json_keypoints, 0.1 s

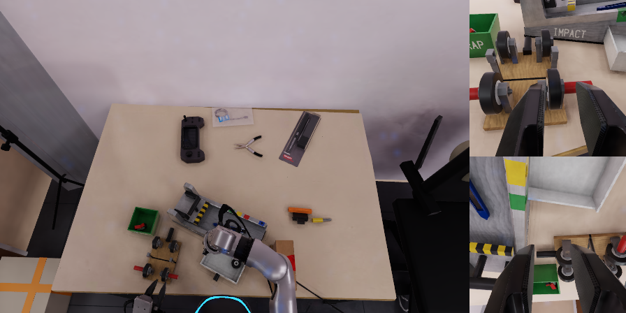R 282 75 124, 13 27 -95, -96 27 -5, 30. L 156 224 75, 93 -24 -26, -25 -97 0, 25. Camera 67 -24 1099, 48 3 -88, 5 -100 -1
{"right": {"points": [266.6, 42.3, 238.6, 306.0, 68.0, 125.4, 258.1, 81.7, 122.8]}, "left": {"points": [44.1, 253.0, 106.2, 150.6, 202.2, 74.6, 161.9, 246.2, 74.8]}}

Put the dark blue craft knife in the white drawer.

{"right": {"points": [300.4, 8.2, 242.7, 339.2, 33.4, 129.1, 291.4, 47.7, 127.0]}, "left": {"points": [44.0, 252.9, 106.1, 150.4, 201.6, 74.6, 161.9, 246.6, 74.8]}}
